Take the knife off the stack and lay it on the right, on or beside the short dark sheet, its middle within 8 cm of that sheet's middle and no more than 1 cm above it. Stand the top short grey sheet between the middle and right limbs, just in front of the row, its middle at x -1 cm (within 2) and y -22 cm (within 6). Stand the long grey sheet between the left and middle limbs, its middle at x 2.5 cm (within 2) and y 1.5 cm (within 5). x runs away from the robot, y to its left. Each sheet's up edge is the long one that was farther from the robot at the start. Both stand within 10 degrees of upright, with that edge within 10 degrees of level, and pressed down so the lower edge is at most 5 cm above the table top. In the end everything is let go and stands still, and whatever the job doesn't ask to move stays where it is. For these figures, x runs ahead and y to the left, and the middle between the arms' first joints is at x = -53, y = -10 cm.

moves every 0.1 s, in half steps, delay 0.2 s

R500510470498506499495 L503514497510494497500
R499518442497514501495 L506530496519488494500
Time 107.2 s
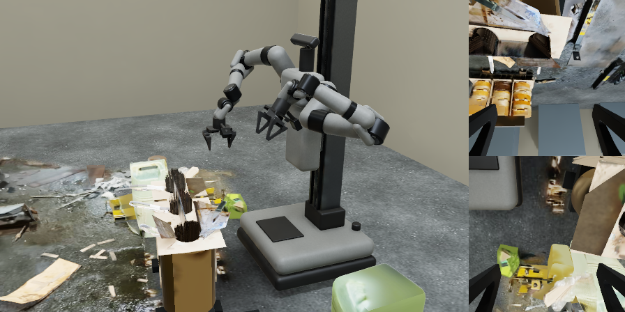C520 R480672742500600500406500465088e508588810 L520626644447582480533498406089e617619636

R503522427496514499500 L506538494524484492500
R509524427497512497493 L508540494527484490494
R503524427496514501493e456554438 L508540494527484490494
R505524427496514501500e463552436 L508538494525484490500
R502522429496514499494 L508538496525484490500
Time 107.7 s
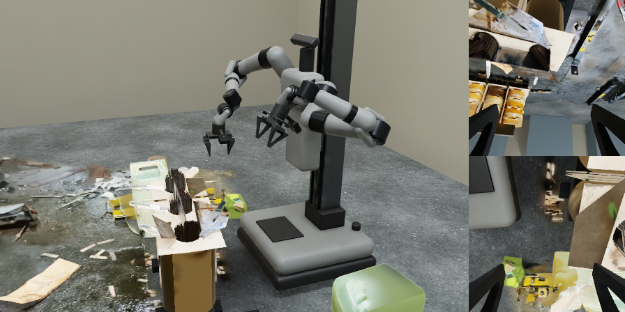C520 R480677727500600498403499477077e500599801 L521632642453587487543510410083e618620637

R501520426496516499494 L508538496527484490500e504524508
R508524429496514499500 L509538499526486492500e503528510
R511524427496514499494 L504528499523484495494
R507524428496516499494 L504530501524484492494
R504522429496514499500 L506534502527486490500
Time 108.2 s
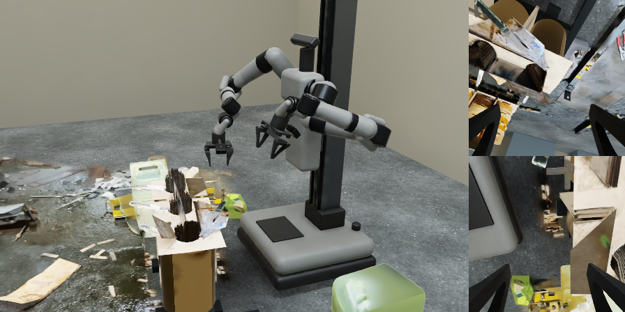C520 R480682710499600495401499490068e494612785 L523641640460592498556522420080e619623639

R504520429498514499493 L506536500527486490500
R502520429498516499493 L506536502526484492500
R506520430496514499500 L505534504526486492500e503522510
R508520431496512499494 L505532504526486492493e499524508
R508524431498514499494 L503526499524484494493
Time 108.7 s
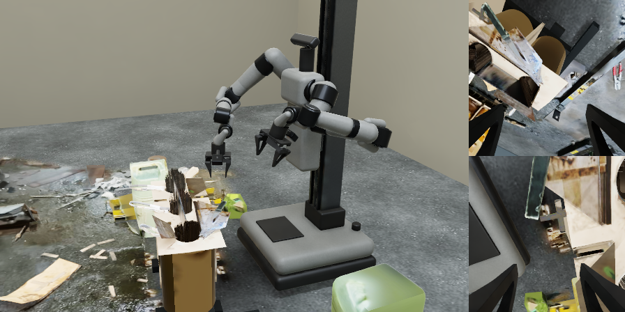C520 R480687693498600492400499505057e493621768 L524649639467594512567532433077e620625640

R508520431498514499500 L502526501524484494500
R510520429497514497493 L504530501526484492500
R511522427497514497493 L502532505529484491500
R510520429498514499500 L502530505528484493500
R507510458499506502500 L502534505531482492493e499522508
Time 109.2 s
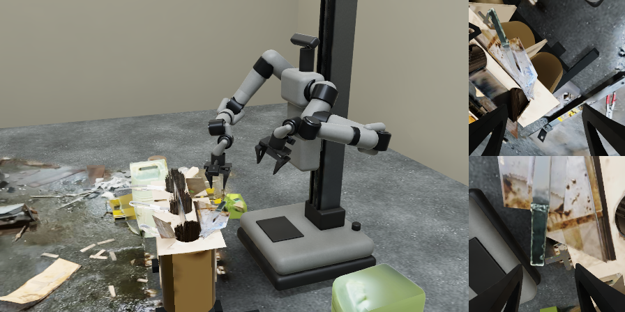C520 R480694674499599490402501520044e497629752 L524656638471592525579538451070e621628641

R505502485 L502540505536480489493e497526509
L500536500536478489493
R495500502 L497532501533478491500
R494500504 L500522506522486493500
R497500503 L500520506521488495500
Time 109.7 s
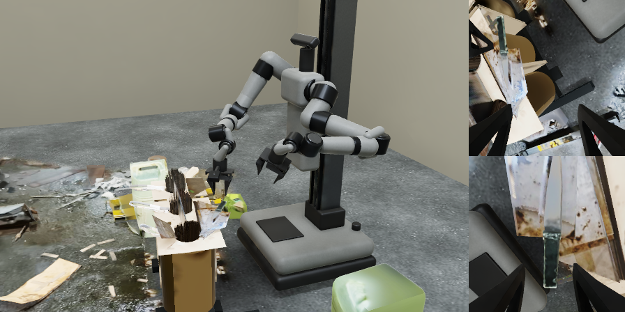C520 R482694670499599489402501521044e500631745 L525665637473587542588540474060e621631642

L497522508525486494500
L500526506524484492500e497520509
L499514508517492495500e497522509
L499508504513492498493
L496510505513492498493
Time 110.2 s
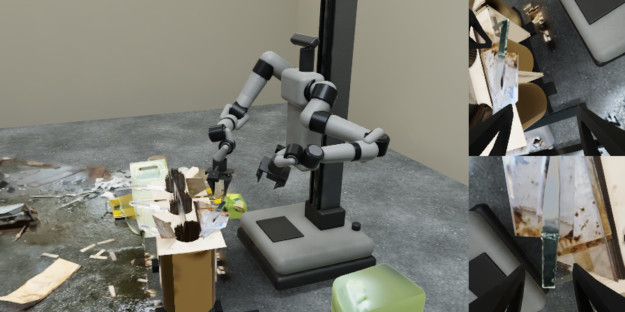C520 R481694670498599489402501521044e500631745 L525669638473581552592538489058e620632642

L498514506516492497500
L498512506516492497500
L498512506514490496500
L497512508514490496500
L497508508511494498500
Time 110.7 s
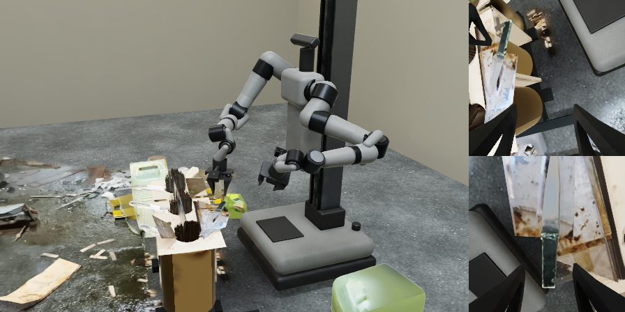C520 R481695670498599489402501521044e500631745 L525672637473578556594535496052e620634643

L498504506508498501500
L498502506506498502500
L499502508506498500500
L499502508
L499502508
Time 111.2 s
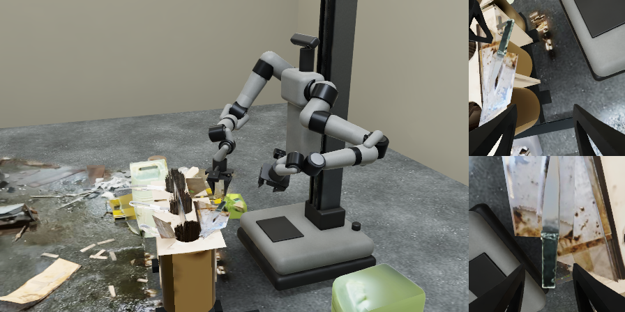C520 R481695670498599489402500521044e500631745 L525673637472577558594534500052e620634643

L500502506
L499500504
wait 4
R499524502 L497512501512492496500
R497546503 L497526503526482492500
R495556507 L496532499530478487500
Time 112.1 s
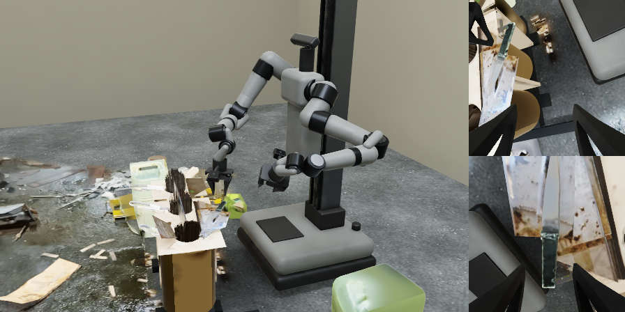C520 R482696670498599489402500521044e500631745 L524673639471573561594534504052e620634643

R491550507 L495530496530480487500
R495538502 L496528499529480489500
R498528499 L494526498527478489500e495516507
R501524498 L492524499529478489494e494516506
R504524495 L492524499529480489494
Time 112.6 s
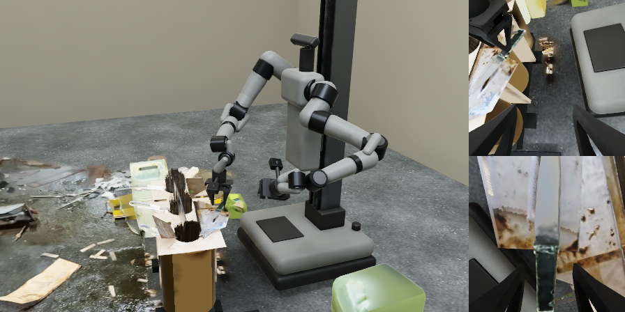C520 R480708672497599490402500521044e500631745 L523682640465558574594518530052e619636643

R503516497 L493514495515488493500
R503506497 L492508497514490496500
R503502497e495490496 L492510497517486495500
R503502497e495488496 L496518499518486492500
L498510499510492495500
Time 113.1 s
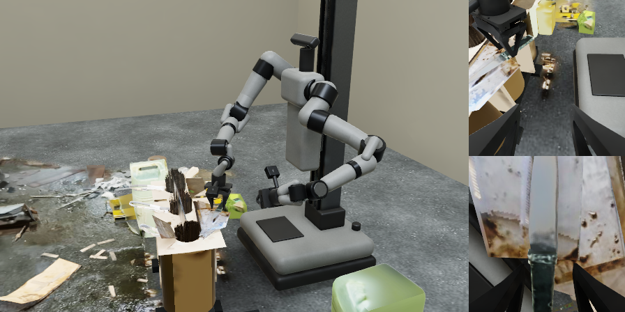C520 R481712672498599490402500521044e501631744 L521686640458545579589505545046e618638643

R497496497 L497506497508494496500
L494504498510492497500
L496510499512490496500
L496512499512490496500
L494510498512492496500
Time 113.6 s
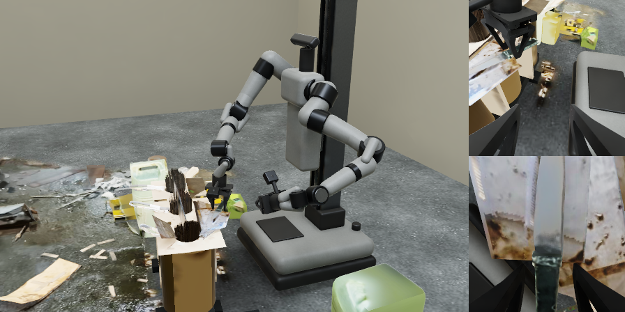C520 R481711672498599490402500521044e500630744 L521689641454538580585494552046e618639644

L497504497505496498500
L498500495
L498498495
L499498496
L499498496
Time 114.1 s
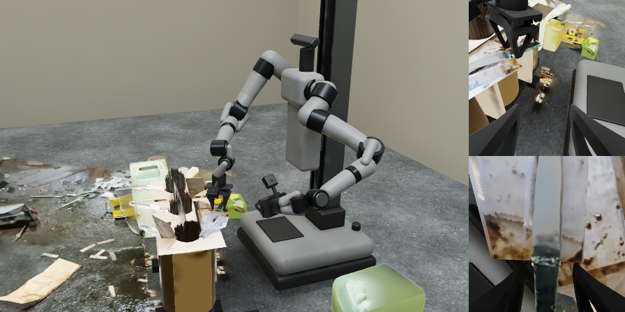C520 R481711671498599490402500521044e500630744 L520690641452535580584491554046e617640644

L499498496
L499498496
L499498496
hold
R502500501500500500466
R500500500500500500466
R502500501499500497480
R502500501499500497489
R500500500500500500489
R500500500500500500489
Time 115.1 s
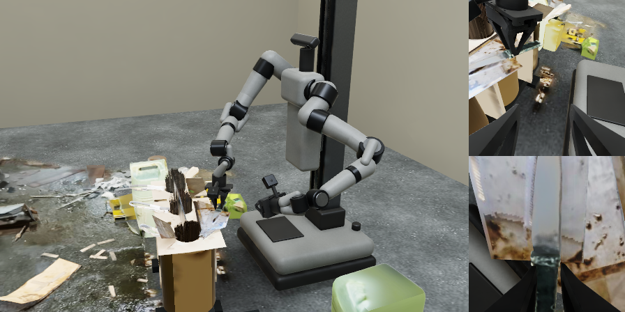C520 R481711671498599490402500521021e500630744 L520690641452535580584491554046e617640644

R500492500
R499484502
R501464498
R496448501
R494464500
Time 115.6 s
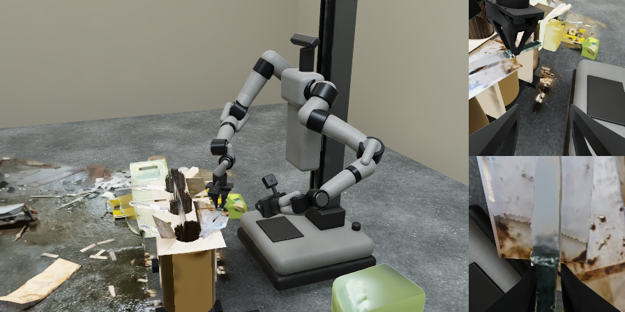C520 R482708671499599489402501521021e500629744 L520690641452535580584491554046e617640644

R495488502
R496502505
R499502504
hold
hold
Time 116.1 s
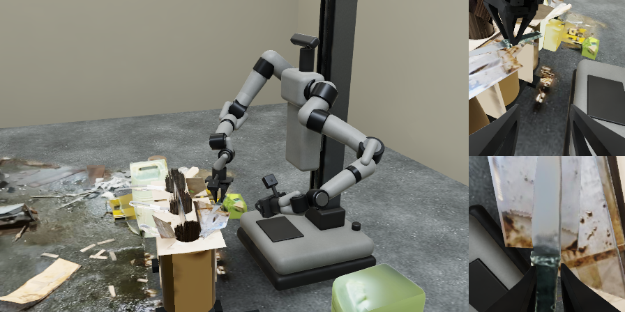C520 R481704670498599489402501521021e498627746 L520690641452535580584491554046e617640644

R479498524500492500490 L497506501510494497500
R458496547500484500490 L494512504517488493500
R432490559501484504490 L494518506522484493500
R446488538500492506490 L499520515519492494500
R459490536501490504490 L499520515519492494500
R467494544499484502490e483450534 L495516515522488493500
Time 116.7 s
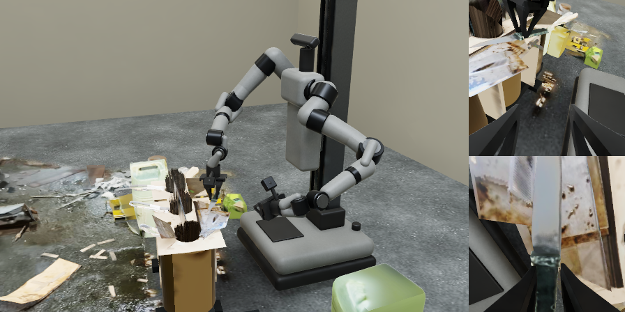C520 R472703681499600490401501513021e494619753 L519692640447530579579483560046e617641645

R453494560499482502490 L494520517524486492500
R457492544501492503490 L499518515517492493500
R469492544501494504490 L497518514517492493495
R482498551497490501490 L493518514522488493495
R474502573500488500490 L495522520526486492500
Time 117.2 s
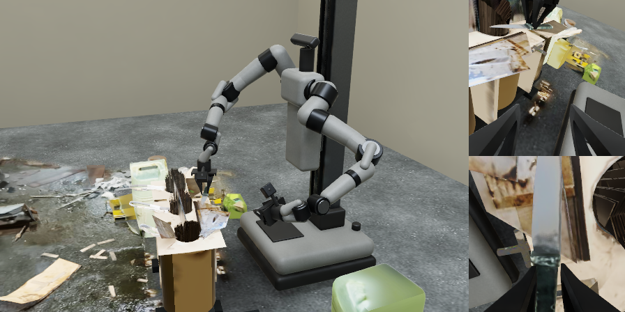C520 R467703691502599489400502500021e491609762 L517694641440521577571470564043e617643647

R468502559503494503490 L498518516519492494500
R476498549501494503490 L497516516517492493500
R483498547497488501490 L492516516522488493500
R478500568499488502490 L493520521524486492500
R475500559 L498518518519492494500
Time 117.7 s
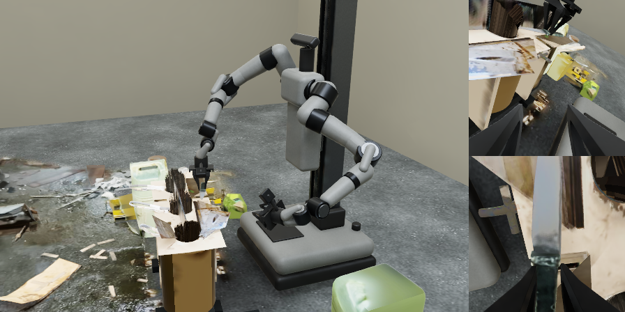C520 R462704706502599489400501492021e491604771 L515697642432513573562457566041e616645649

R480498550499494502490 L497516516519492494500
R483498549497488501490 L493518519522490493500
R478500568500488500490 L493520521524488492500
R477500558502494501490 L498516518517492493500
R477502551501492503490 L493516519519490494500
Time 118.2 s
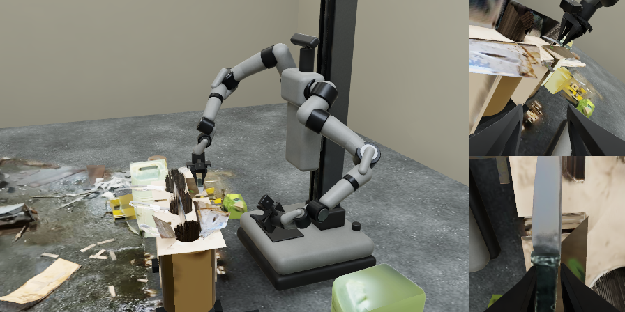C520 R457705722503599489401501485021e492599780 L514699643426507567553445564041e616647651

R479508554499488502490 L490518522526486492500
R479510560502492501490e509498533 L493520525526488492500
R477524560e508512526 L492520523529484491500
R485538537 L487522525534480489500
R502542518 L484524533536480487500
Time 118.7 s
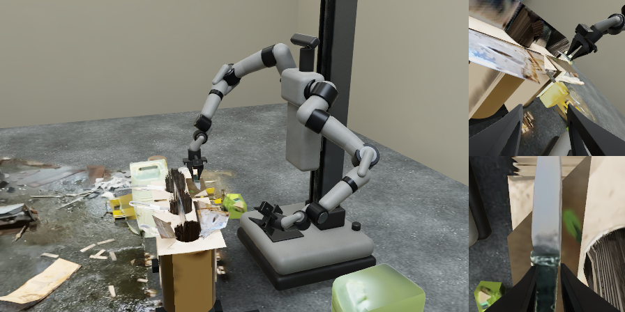C520 R451706733501599490402499480021e493598786 L511701644419501559543432560041e616650655

R504532508 L484522533536480487500
R500512494 L484520533536480487500
R498504493 L483520534538480490500
R499502496 L483518536538482490500
L482518538536482489500
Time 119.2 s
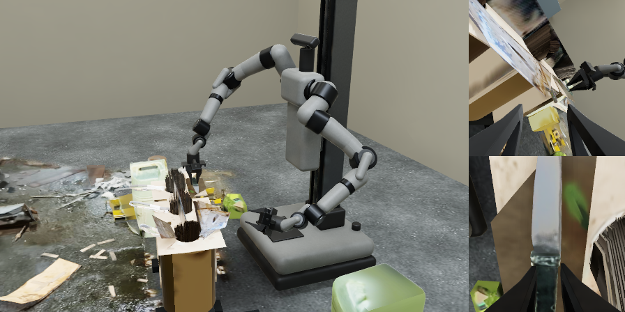C520 R452712736502599490402500480021e494601787 L507706647409496541524414545041e616654661

L480514538536480489500
L480514539538480490500
L482514538535482491500
L483512534529486491500
L484508533525490494500
